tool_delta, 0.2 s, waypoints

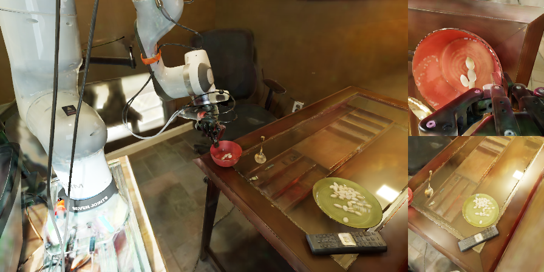R 28 530 666, 18 95 -25, -62 31 72, 4. Camera 577, -2 59 81, 100 3 0

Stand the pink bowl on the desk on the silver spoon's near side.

R499501507500498500497
